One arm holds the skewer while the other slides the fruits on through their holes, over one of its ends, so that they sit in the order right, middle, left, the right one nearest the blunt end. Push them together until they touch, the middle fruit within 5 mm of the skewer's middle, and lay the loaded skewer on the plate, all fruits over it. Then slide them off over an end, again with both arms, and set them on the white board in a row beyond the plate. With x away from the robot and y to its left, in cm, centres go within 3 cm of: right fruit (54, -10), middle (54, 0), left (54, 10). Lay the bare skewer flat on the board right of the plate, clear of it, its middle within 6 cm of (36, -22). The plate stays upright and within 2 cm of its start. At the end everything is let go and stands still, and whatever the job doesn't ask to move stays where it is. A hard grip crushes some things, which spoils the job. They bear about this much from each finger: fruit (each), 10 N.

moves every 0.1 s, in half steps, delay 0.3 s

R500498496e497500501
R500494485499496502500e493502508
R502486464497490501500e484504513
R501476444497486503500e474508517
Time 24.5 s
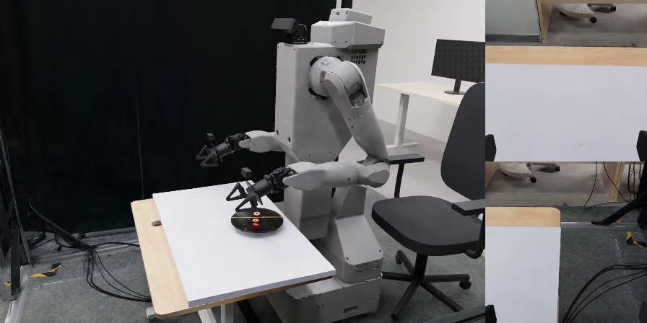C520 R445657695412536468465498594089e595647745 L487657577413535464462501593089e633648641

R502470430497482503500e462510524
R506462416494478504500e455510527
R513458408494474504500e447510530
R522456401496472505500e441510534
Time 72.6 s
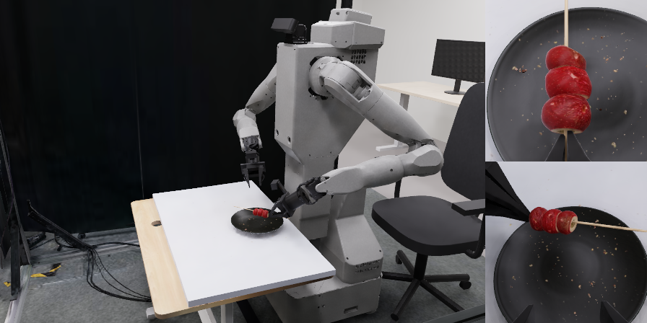C520 R511658626505554416401510500041e504628780 L525673593428564526533499594002e667623606

R501498524506498507500 L484522513
R493500506 L477528497
R494498500 L477530499
R496498500 L482522501
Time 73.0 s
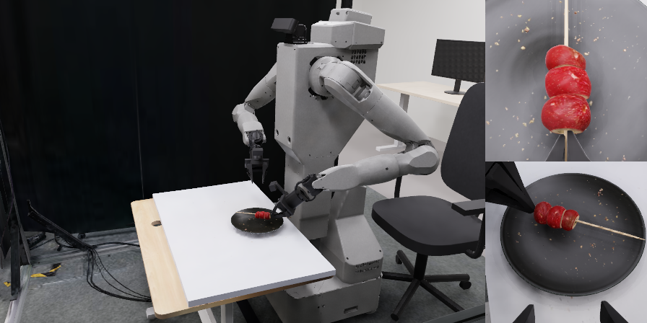C520 R513659634503562421400501497041e503624785 L525680598432571519527500596002e667626612

L490514498
L494510500
Re489492500 L498506499500500500523e495506513
Re489492500 L498504499500500500523e497506514
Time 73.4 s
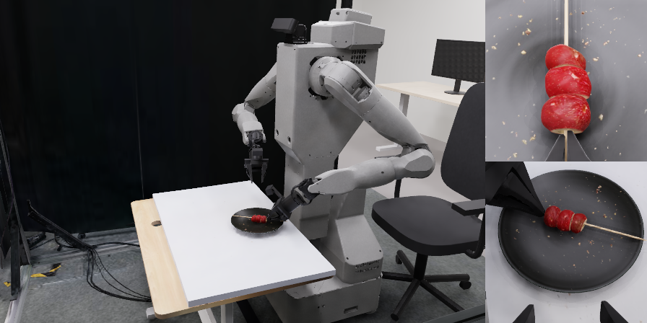C520 R513659634502562421400500497041e502623785 L522685598432571519527500596002e664628613

L500504500500500500516
L499502497
R504502501 L499500497
R504502501 L499500497
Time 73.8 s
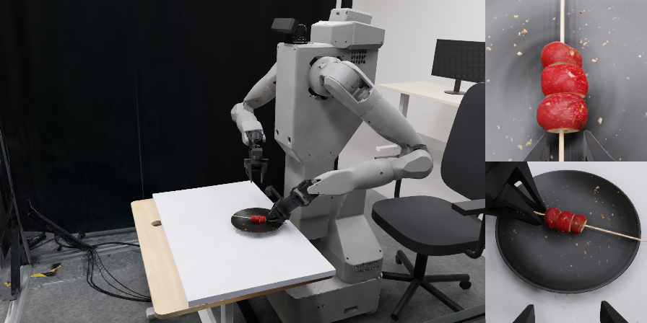C520 R512658634501562421400499497041e501623785 L522685599432571519528500596023e663629614

hold
L506488496
L512476496
L516474498
L514486503
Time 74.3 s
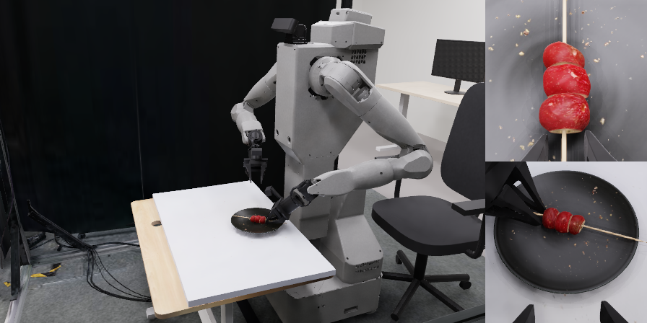C520 R512659634502562422400499497041e501623785 L522685598432571519527501596023e664629614

L512490503
L511488500e507496514
L510486502e507496516
L510488502
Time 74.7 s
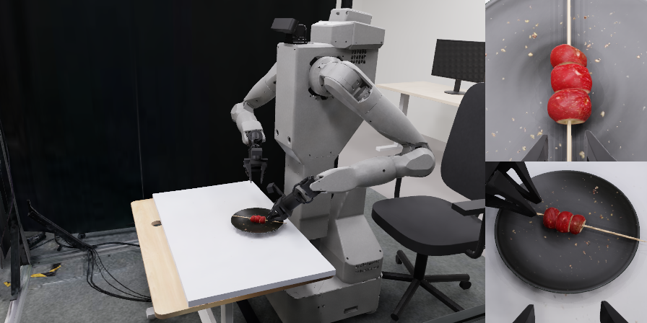C520 R512659634502562422400500497041e501623785 L524681597431570518527501596023e665627614

Re487492499 L511488504
Re487490499 L512488503
R494498498 L508492501
R493496497 L505496504
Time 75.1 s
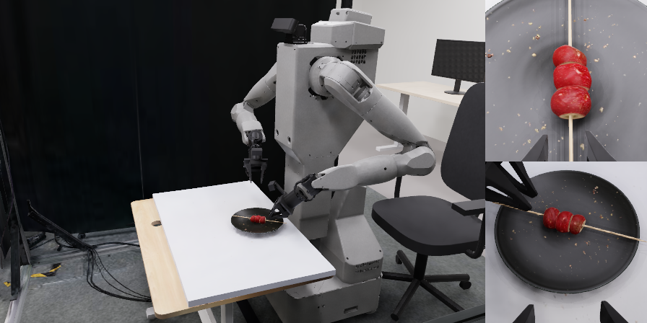C520 R513659634502562422400500498041e501622785 L525678597431570518528502596023e666627615

L503500503e499502513
R502504501 L503500503e499502513
R502502501
hold
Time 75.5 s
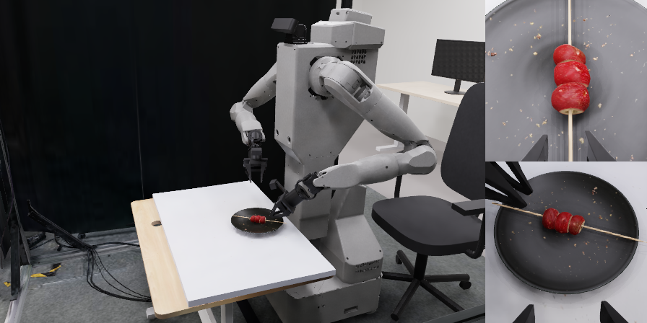C520 R512659634502562422400500497041e500622785 L526678597432571519528501596023e667626616

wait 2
L494520504
L487540506
L483544504
L478532500
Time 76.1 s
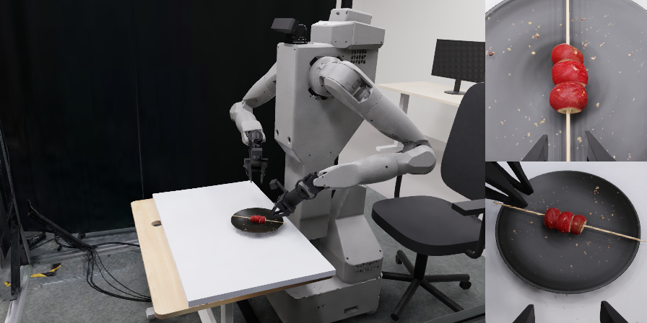C520 R512659634502562422400500497041e500621785 L526678597432571519528501596023e666627617

L486518498
L490508498
L496504500500500500477
L498502499500500500477e496506511
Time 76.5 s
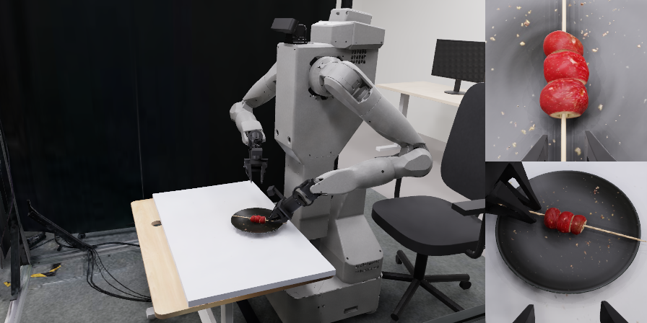C520 R512659634502562422400500497041e500621785 L523685598432571519528501596023e664629617

L498500499500500500491e496504511
hold
hold
hold
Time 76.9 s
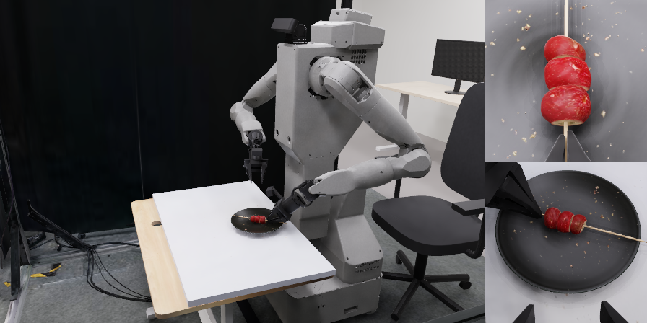C520 R512659634502562422400500497041e500621785 L523685598432571519528501596002e663630618

L499470497504502512499
L497440497506502522499
Re490492498 L501448496506500517499
R490498470489504489500e492508482 L493466486510508517499
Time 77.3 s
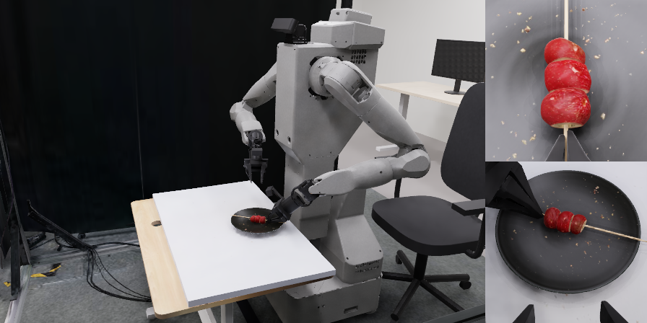C520 R512659634502562422400500497041e499621785 L522684598430569520528501596002e663630619

R479494440480508481500 L481470467514516525499
R480498453486506488500 L483482457506510517499e477518487
R496500451487504484500 L479488455505512515499e468524478
R496498440482506475500 L474486462513518520499
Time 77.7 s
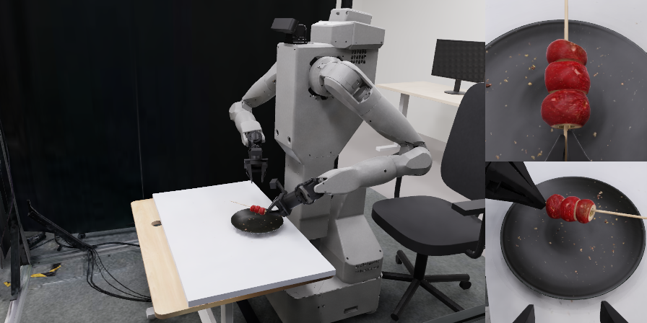C520 R509658629503556417400505500041e499622783 L521674595422554530534497594002e663630619

R489502448485508483500 L477492461510512517499
R491500447483506483500 L475490445505510515499
R490496438479508477500 L473484450511518522499
R488506450486508481500 L480492459509514516499
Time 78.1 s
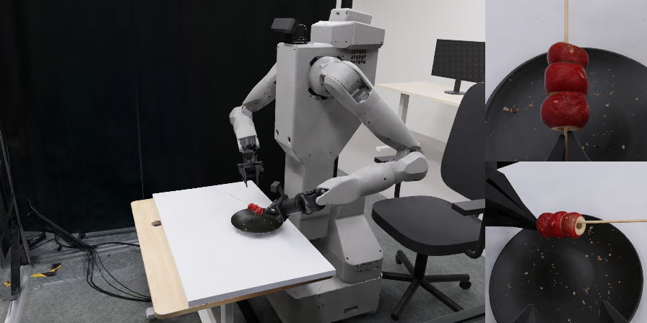C520 R506657619504547412401517504041e500628776 L517673586419544539542496591002e657634613

R494500446483506483500 L476490447506510517499
R491492436478506478500 L474484451511518522499
R488504450485506483500 L479494457509512515499
R492500445486506481500 L473486450506512517499
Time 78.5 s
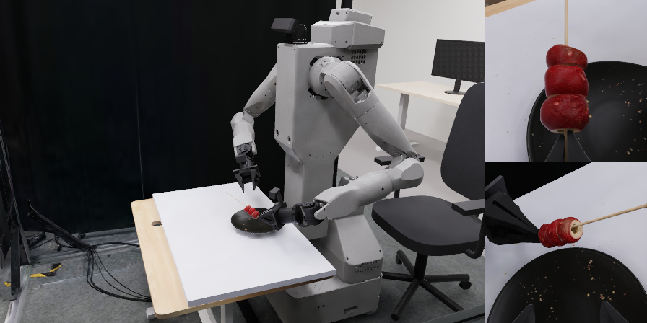C520 R504656609507534406405530504041e502634768 L513669579419529551553496585002e649637604

R489494435479508477500 L474480453512518524499
R489500448485508483500 L477494454509512516499
R496500445485506483500 L472486452507512516499
R492494439480506479500 L476482454511518522499
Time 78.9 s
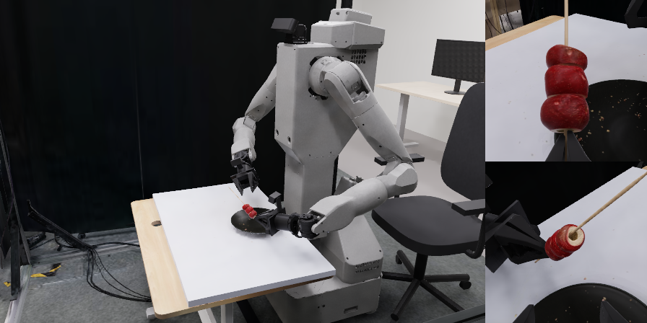C520 R499656598504521402410544505041e505639760 L509668571424514563563497577002e640640596

R487504445486506481500 L475492455509512516499
R499498450490504487500e527524448 L480490470501502507499
R504496452492502493500e523520453 L494492493
R502502458494502493500 L505502504
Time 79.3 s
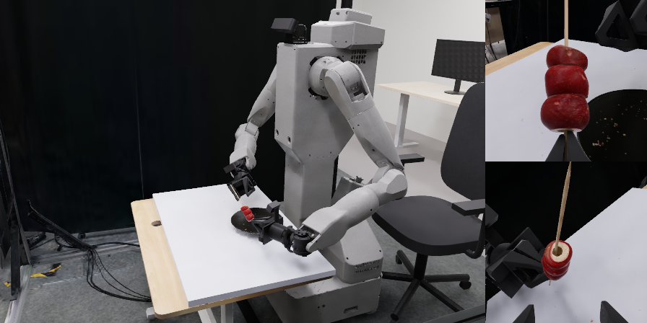C520 R497656587502511401416555504041e509644750 L505667561428501570570499572002e630643589

R507502471496500494500 L505504504e512490486
R505498476 L503504503e513488484
R504500478 L504502500
R502502479 L501498496
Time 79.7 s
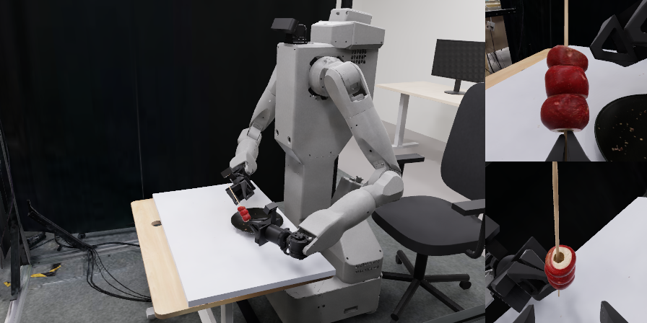C520 R496655580501506400419558503041e512647742 L504665561429500570570500571002e627643587

R504500480
R504498480
R504498480
R504500480 Le508490486
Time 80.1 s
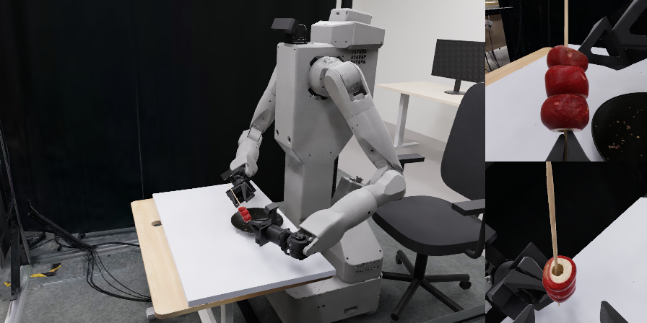C520 R496656577500506400419559503041e513648739 L504666561429501570570500571002e628642585

R503500486 Le508490486
R504500491
R504500495
R503500497
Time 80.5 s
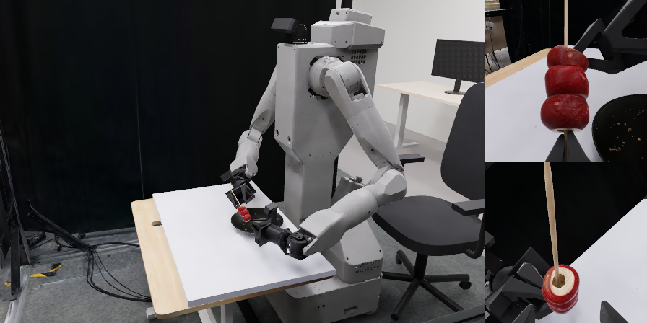C520 R496656574500506400419559503041e513648736 L504666561429501570570500571002e629641584

R503500497
R503500497
hold
hold
hold
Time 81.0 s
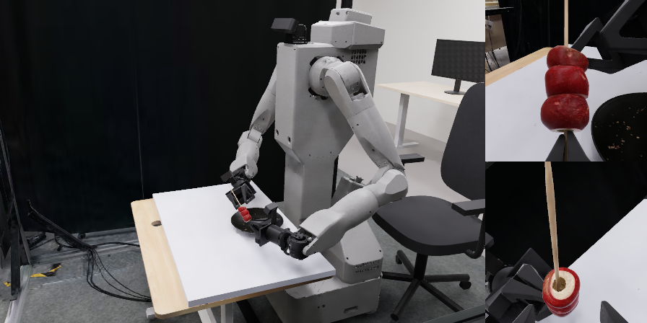C520 R497656574501506400419559503041e513648736 L504666561429501570570500571002e629641584

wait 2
R504500489
R505500476
R507496471
R506494470
R501498477
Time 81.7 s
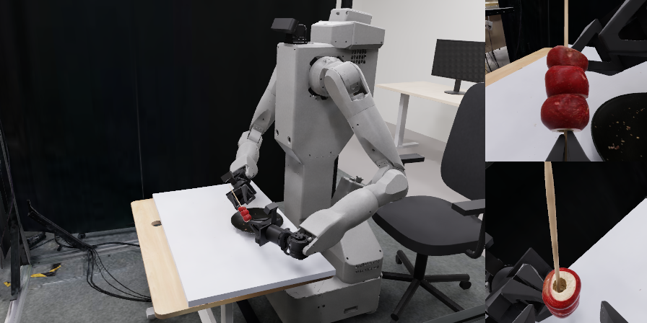C520 R497656572501506400420559503041e513648734 L504666561429501570570500571002e629641584

R499502482
R500502489500500500494
R499500491500500500494
R500500496500500500489
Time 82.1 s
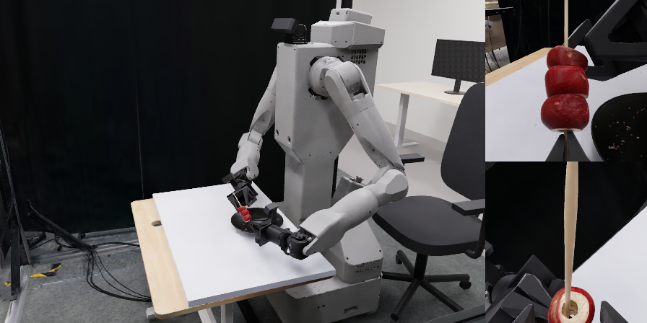C520 R498655567501505400420559502041e513648729 L504666561429501570570500571002e629641583

R501500498500500500493
hold
hold
hold
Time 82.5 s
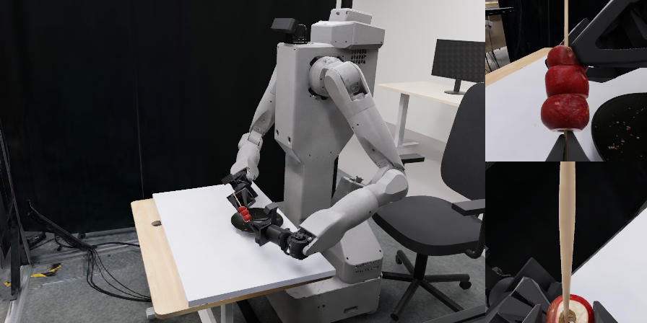C520 R498656566501505400420560502028e513648728 L504666561429501570570500571002e629641583

hold
R486478514
R471458529
R454434544
R442424554
R443422557
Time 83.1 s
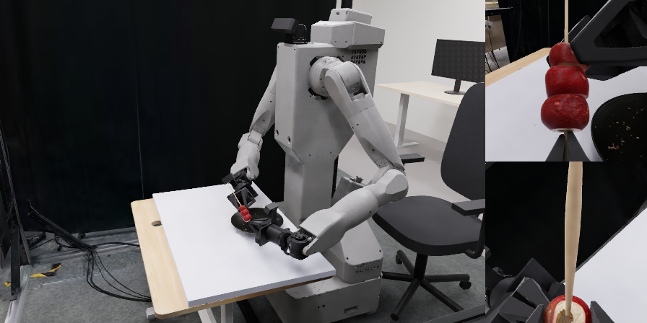C520 R497653568501506400420560503028e511648730 L504666561429501571571501571002e629641584

R445428556
R443452546503500503500
R438474537506500507500e470480527
R442514515514498514500
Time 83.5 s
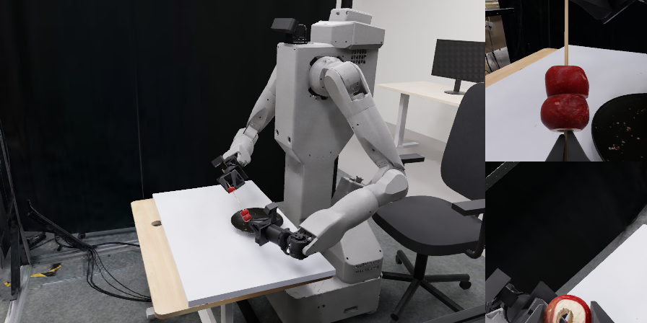C520 R486637578501505400420560502028e505644738 L504666561429501570570501571002e629641584

R447544498520496519500
R459548490519496516500
R466544482520498521500
R476552475524496525500
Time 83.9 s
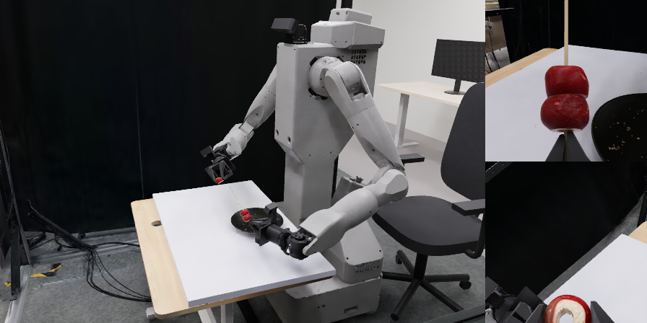C520 R474639582501514401415552506028e499640741 L504666561429501570570501571002e629641584

R487532480516496515500
R481530477516498515500
R479546472523498524500
R484538481517498516500
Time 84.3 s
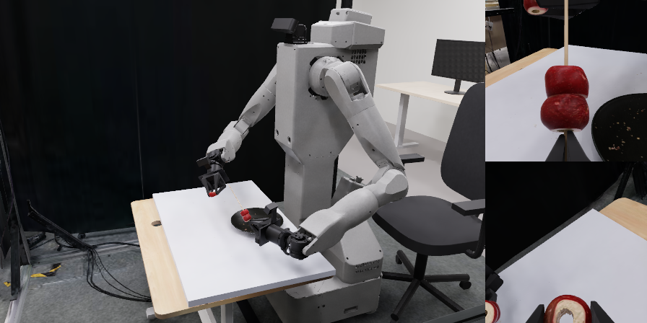C520 R470649578502529404409539510028e493636737 L504666561429501570570501571002e629641584

R486526477516498515500
R479540472522498522500
R482536480517498517500
R486528475515496517500
